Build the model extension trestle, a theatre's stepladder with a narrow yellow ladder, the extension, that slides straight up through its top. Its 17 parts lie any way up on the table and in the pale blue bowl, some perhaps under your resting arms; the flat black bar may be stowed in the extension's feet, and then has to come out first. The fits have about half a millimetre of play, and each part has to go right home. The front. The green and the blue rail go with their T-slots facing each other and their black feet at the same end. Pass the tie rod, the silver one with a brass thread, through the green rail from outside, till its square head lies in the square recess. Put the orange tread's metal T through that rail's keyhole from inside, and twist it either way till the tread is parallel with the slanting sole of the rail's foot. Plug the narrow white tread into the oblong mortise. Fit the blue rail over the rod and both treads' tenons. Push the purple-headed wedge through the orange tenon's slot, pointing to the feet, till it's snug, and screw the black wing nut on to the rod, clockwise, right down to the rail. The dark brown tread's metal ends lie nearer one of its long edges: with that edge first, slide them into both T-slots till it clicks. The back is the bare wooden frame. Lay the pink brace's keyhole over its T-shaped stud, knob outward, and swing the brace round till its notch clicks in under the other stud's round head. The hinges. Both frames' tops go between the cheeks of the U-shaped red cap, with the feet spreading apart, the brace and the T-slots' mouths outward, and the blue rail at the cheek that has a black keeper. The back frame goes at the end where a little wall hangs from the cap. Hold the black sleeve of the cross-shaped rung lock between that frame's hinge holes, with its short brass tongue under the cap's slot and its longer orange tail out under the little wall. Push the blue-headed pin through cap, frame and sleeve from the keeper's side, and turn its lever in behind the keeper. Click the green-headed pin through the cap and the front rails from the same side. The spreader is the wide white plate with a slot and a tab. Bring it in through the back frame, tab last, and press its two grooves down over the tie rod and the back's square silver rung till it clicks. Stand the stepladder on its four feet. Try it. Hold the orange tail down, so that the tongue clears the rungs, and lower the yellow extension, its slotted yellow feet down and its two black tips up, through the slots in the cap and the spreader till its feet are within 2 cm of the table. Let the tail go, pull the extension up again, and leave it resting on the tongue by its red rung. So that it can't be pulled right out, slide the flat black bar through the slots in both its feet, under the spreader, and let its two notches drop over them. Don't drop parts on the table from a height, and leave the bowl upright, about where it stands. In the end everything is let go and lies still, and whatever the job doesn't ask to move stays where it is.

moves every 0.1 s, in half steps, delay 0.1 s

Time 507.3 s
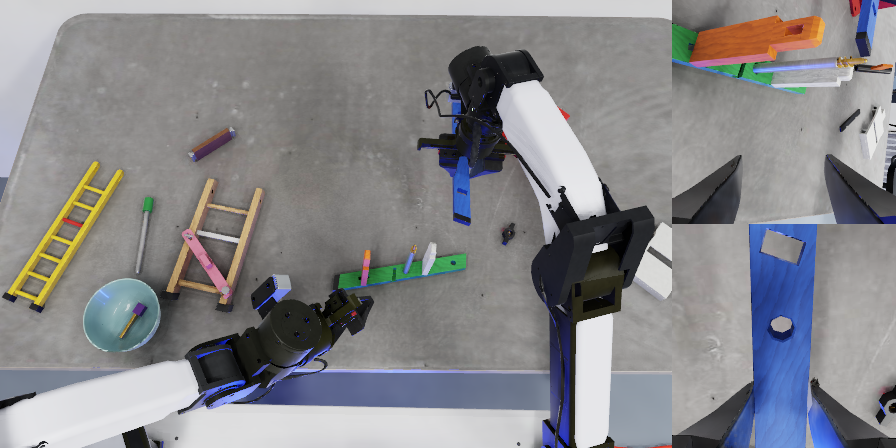C566 R547681353500600500599500485026 L505677296565556551556419518041

R451422427498560499490 L478510494522506513500
R452430430499564498490 L510512512540508518500
R454442438502566499490 L535512521554508522500
R453450444504566501490 L545504527560506521500
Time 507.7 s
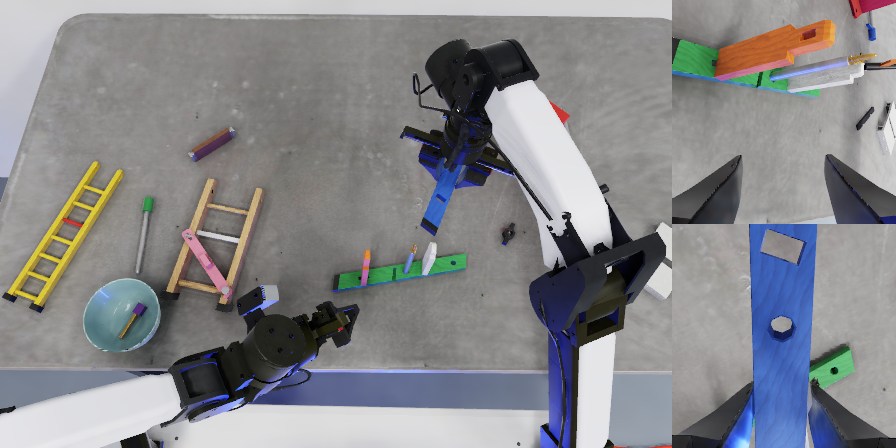C566 R536668341499600499587500451026 L505680296562553558565424500041

R453456451505564503490 L546504525560504523500
R452462453505564503490 L546502525558502523500
R455470448502564501490 L548502522556500524500
R458476445502566501490 L550500522556498524500
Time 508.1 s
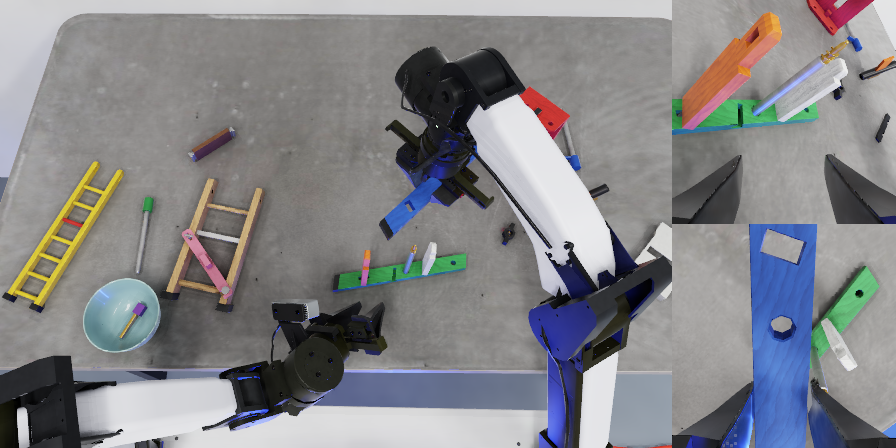C566 R526661333497600503563504422026 L514684300557540572576440473041

R466492437497564497490 L545506519555494526500
R472504431494564493490 L540510518551492527500
R477540446494556493490 L522502513532494518500
R478568465498546494490 L506494507514498506500
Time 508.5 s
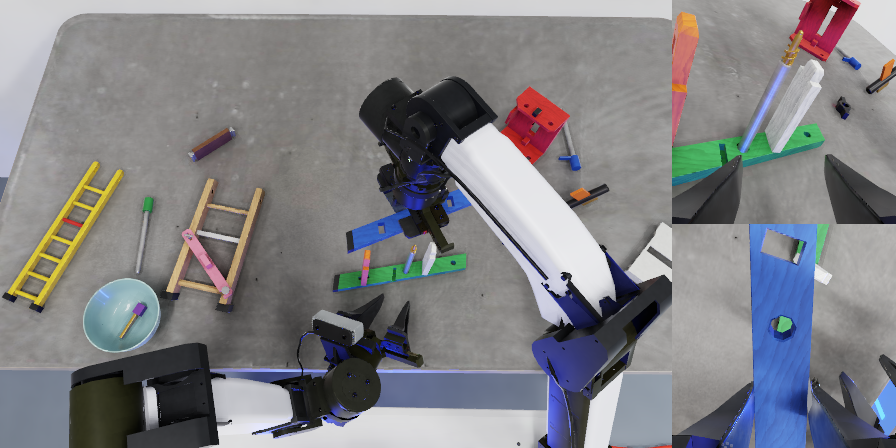C566 R519663320500600499531499405026 L522687302550525583584463461041

R484570488503530495490 L499492502
R492556500506516498490
R502526506506506498490
R503504503
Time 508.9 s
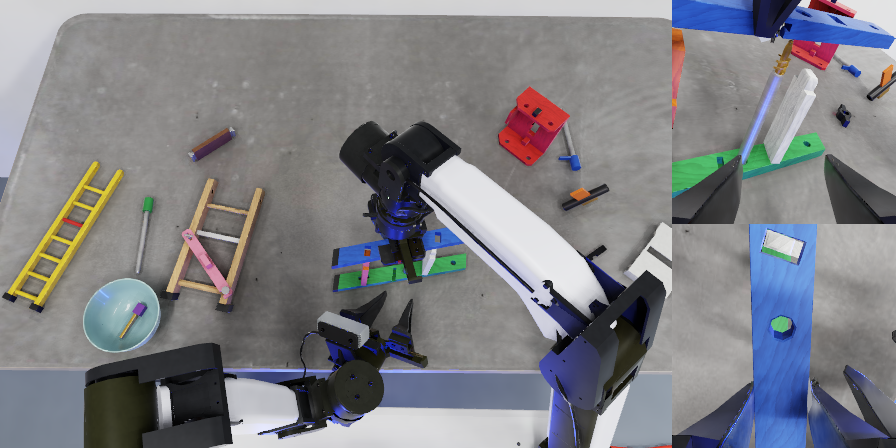C566 R516675319500600499519499402026 L522686303549524584584464460041

R506496500
R506496500
R506496500
R508494498
R508494498
R508496500
R508496498
R506494498
R506494498
R508494498
R508496498
R508496498
R508496498
R508496498
R508496498
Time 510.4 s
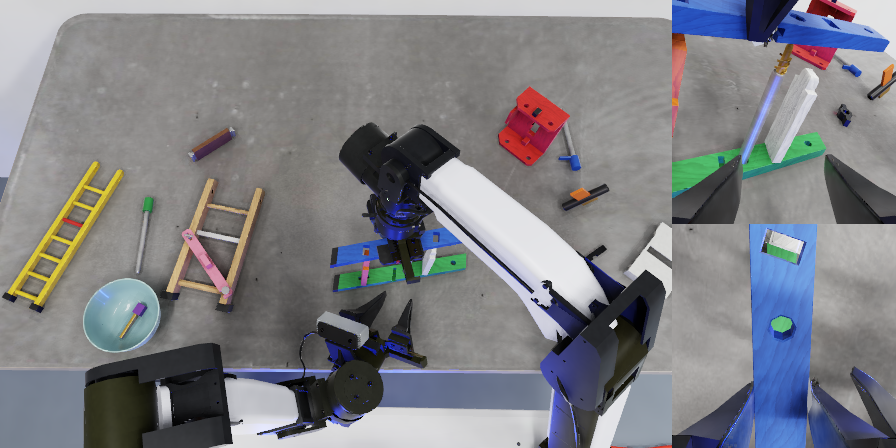C566 R516675319501600500519500402026 L522686303549524584584464460041

R506496498
R504498499
hold
hold
